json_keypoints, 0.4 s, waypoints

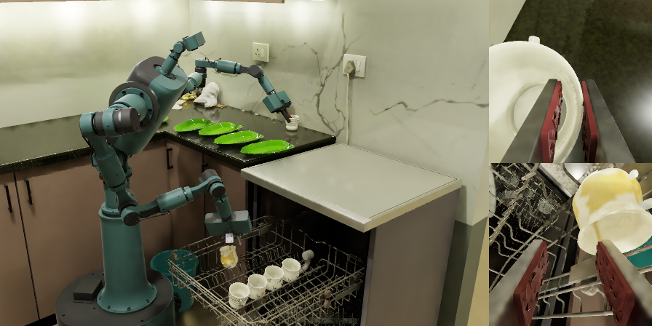R 318 -126 -222, 15 40 -90, -99 4 -15, 29. L 498 596 55, 58 -34 -74, -50 -86 0, 10. Camera 520 -1715 671, -10 93 -34, 99 10 0
{"right": {"points": [300.5, -174.3, -113.6, 342.6, -127.0, -218.4, 294.4, -125.2, -225.6]}, "left": {"points": [429.2, 635.9, 144.7, 490.8, 582.5, 55.3, 506.0, 608.7, 55.3]}}

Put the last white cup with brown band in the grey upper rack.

{"right": {"points": [290.2, -174.0, -17.2, 332.3, -119.7, -118.6, 283.6, -114.6, -124.2]}, "left": {"points": [428.5, 635.1, 154.7, 492.2, 586.2, 65.0, 502.3, 603.5, 65.0]}}
